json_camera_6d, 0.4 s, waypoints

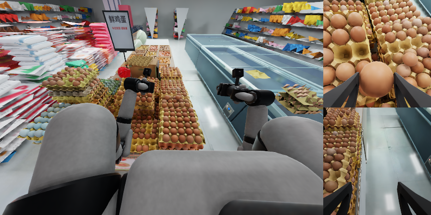R 381 -123 565, 7 -36 93, 100 7 -5, 60. L -80 -142 641, 20 -17 97, 97 18 -17, 45. Base. Camera 738, 1 -70 -72
{"right": {"position": [0.381, -0.123, 0.565], "rotation": [0.043, -0.929, -0.368, 0.996, 0.067, -0.052], "gripper": 0.060}, "left": {"position": [-0.080, -0.142, 0.641], "rotation": [0.143, -0.969, -0.200, 0.970, 0.177, -0.166], "gripper": 0.045}, "base": [0.000, 0.000, 0.000]}

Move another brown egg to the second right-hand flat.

{"right": {"position": [0.382, -0.123, 0.565], "rotation": [0.043, -0.929, -0.368, 0.996, 0.067, -0.052], "gripper": 0.060}, "left": {"position": [0.065, -0.129, 0.680], "rotation": [0.189, -0.954, -0.231, 0.951, 0.236, -0.199], "gripper": 0.040}, "base": [0.000, 0.000, 0.000]}
